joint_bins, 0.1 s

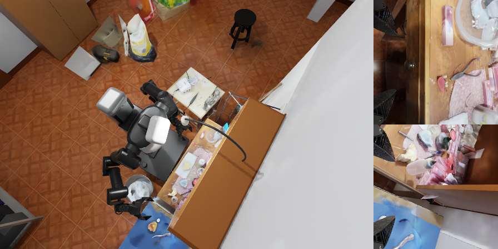R joints 32 -8 -59 -139 -1 42 77, 269 -447 279, 74 30 -60, 38 -92 2, 92. L joints 60 14 -4 -149 13 41 14, 209 197 107, 66 -6 -75, -8 -100 0, 92. Camera 394 -177 1705, -16 28 -95, 87 49 0

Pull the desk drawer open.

128 128 128 128 128 128 128 255 128 128 128 128 128 128 128 255
